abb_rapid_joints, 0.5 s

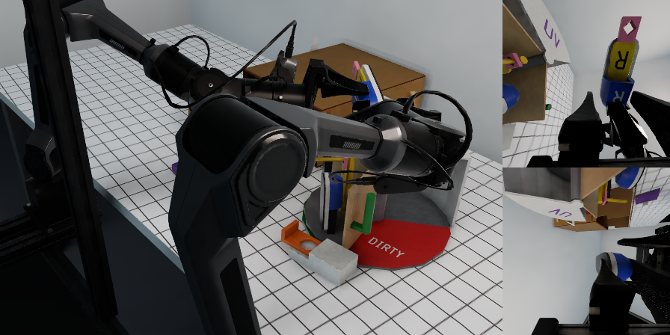R joints -3 82 -55 90 61 70, 356 -128 282, 50 83 -24, -86 52 -2, 34. L joints -62 100 -70 -55 -30 -31, 347 -100 280, 82 -56 -12, -2 -24 97, 62. Camera -207 -587 626, 51 68 -53, 80 -60 0
T_ROB_R: MoveAbsJ [-3.2,82.0,-55.2,90.0,60.9,69.7], vmax, fine, tool0;
T_ROB_R: g_MoveTo 33.9;
T_ROB_L: MoveAbsJ [-62.4,100.1,-70.0,-55.3,-30.2,-30.8], vmax, fine, tool0;
T_ROB_L: g_MoveTo 61.5;

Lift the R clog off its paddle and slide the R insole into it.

T_ROB_R: MoveAbsJ [-5.0,83.0,-54.9,90.2,56.6,71.2], vmax, fine, tool0;
T_ROB_R: g_MoveTo 0.0;
T_ROB_L: MoveAbsJ [-63.9,107.5,-73.9,-51.6,-43.2,-35.4], vmax, fine, tool0;
T_ROB_L: g_MoveTo 62.1;
